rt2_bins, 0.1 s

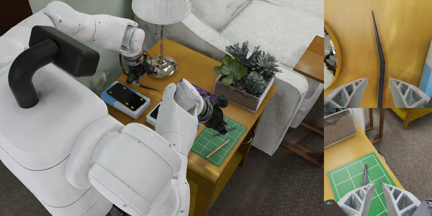R 524 -128 106, 56 -31 -77, -48 -88 0, 18. L 569 299 36, 22 4 -97, -96 -17 -22, 29. Camera -199 -396 1089, 51 38 -77, 60 -80 0

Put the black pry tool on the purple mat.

0 128 128 128 128 128 128 209 128 128 128 128 128 128 185
